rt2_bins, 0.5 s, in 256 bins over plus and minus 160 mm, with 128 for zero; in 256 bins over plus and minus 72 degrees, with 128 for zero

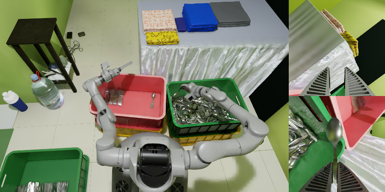R 637 -243 325, 64 37 -67, 35 64 68, 12. L 747 180 465, 63 -78 2, -49 -37 79, 39. Camera -197 41 1481, 54 1 -84, 3 -100 1

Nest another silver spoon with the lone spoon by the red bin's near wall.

0 115 216 190 150 92 155 238 50 76 132 123 124 100 173
